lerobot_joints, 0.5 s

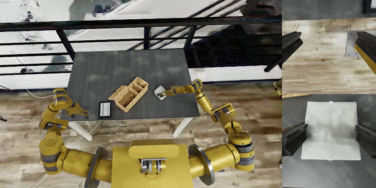R joints -53 62 69 -90 41 81 -5, 596 -167 43, 44 38 -81, 65 -76 0, 75. L joints 35 49 -62 -114 -78 135 -68, 341 484 111, -2 1 -100, -3 -100 -1, 91. Camera -94 43 1217, 50 -2 -87, -3 -100 0
{"right_j1.pos": -52.9, "right_j2.pos": 62.3, "right_j3.pos": 69.3, "right_j4.pos": -90.1, "right_j5.pos": 40.6, "right_j6.pos": 81.2, "right_j7.pos": -4.7, "right_grip.pos": 82, "left_j1.pos": 34.7, "left_j2.pos": 49.5, "left_j3.pos": -62.0, "left_j4.pos": -114.3, "left_j5.pos": -77.6, "left_j6.pos": 134.9, "left_j7.pos": -68.5, "left_grip.pos": 100}

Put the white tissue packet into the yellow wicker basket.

{"right_j1.pos": -50.2, "right_j2.pos": 62.4, "right_j3.pos": 69.7, "right_j4.pos": -91.5, "right_j5.pos": 41.3, "right_j6.pos": 85.0, "right_j7.pos": -3.5, "right_grip.pos": 38, "left_j1.pos": 34.7, "left_j2.pos": 49.5, "left_j3.pos": -62.0, "left_j4.pos": -114.3, "left_j5.pos": -77.6, "left_j6.pos": 134.9, "left_j7.pos": -68.5, "left_grip.pos": 100}
